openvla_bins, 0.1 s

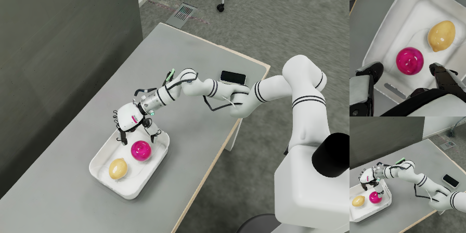R -131 88 1155, 10 67 73, -99 7 7, 85, tips 38 15 148, 38 126 157, 9 70 85, -9 71 80, -29 73 76. Camera 1143, 0 -53 -85

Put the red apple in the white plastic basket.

141 121 116 128 129 127 240 128 128 128 128 128 128 128 128 128 128 128 128 128 128 128
